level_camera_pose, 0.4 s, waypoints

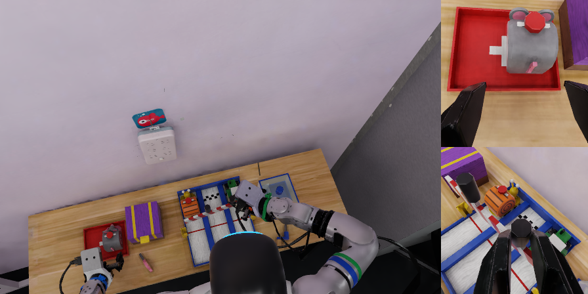R 23 994 326, -74 57 34, 42 0 91, 16. L -344 1103 189, -7 71 70, 97 -12 21, 70. Camera 1159, -1 90 44, 100 1 0
R506749332426557534542500591016 L414776297493571570597488521070

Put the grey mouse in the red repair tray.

R505757328427557538546499589000 L413775298493570571597488521071
